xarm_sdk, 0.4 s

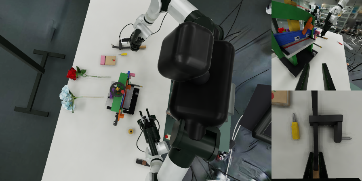R 348 -364 18, 26 7 -96, 27 -96 1, 10. L 168 106 123, 47 -85 -26, -84 -52 17, 30. Camera 198 234 1250, 5 -22 -97, -98 -22 0
right.set_servo_cartesian([348.0, -364.5, 18.2, 179.7, -15.4, 15.6])
right.set_gripper_position(96)
left.set_servo_cartesian([168.0, 106.4, 123.3, 147.2, -72.1, -26.9])
left.set_gripper_position(295)

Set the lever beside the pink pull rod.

right.set_servo_cartesian([343.9, -364.6, 46.1, 179.7, -15.3, 15.2])
right.set_gripper_position(0)
left.set_servo_cartesian([168.1, 106.2, 123.3, 147.3, -72.1, -27.0])
